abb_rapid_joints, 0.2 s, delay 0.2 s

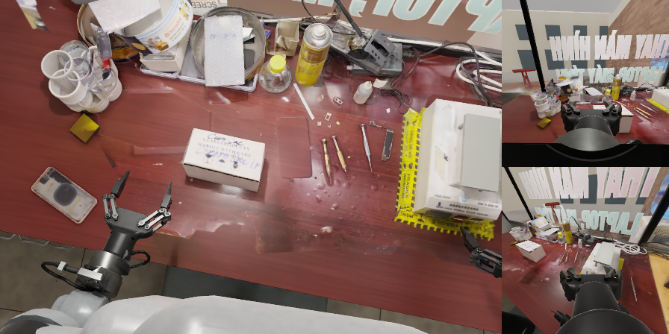R joints 84 -74 -87 115 3 -29 -79, 299 -449 223, 75 32 -58, 39 -92 -1, 89. L joints 126 -76 -36 -136 -9 -3 0, 295 215 233, 96 -13 -26, -13 -99 0, 89. Camera 123 -13 1087, 25 4 -97, 14 -99 0
T_ROB_R: MoveAbsJ [84.0,-73.5,-86.7,115.3,3.4,-28.9,-79.3], vmax, fine, tool0;
T_ROB_R: g_MoveTo 89.4;
T_ROB_L: MoveAbsJ [125.7,-76.3,-36.5,-136.2,-9.0,-2.6,0.3], vmax, fine, tool0;
T_ROB_L: g_MoveTo 89.4;

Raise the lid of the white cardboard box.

T_ROB_L: MoveAbsJ [123.3,-72.1,-34.7,-130.9,0.0,-9.0,-1.0], vmax, fine, tool0;
T_ROB_L: g_MoveTo 74.4;
